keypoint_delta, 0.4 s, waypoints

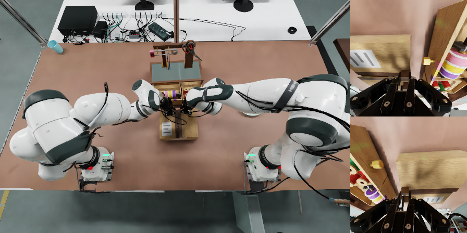R 34 927 413, -51 86 -2, 1 -2 -100, 24. L -21 942 411, 49 87 -3, 0 3 100, 25. Camera 1027, -1 93 37, 100 1 0

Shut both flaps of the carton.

R502514507507502483505503532 L501485515505496480504499531
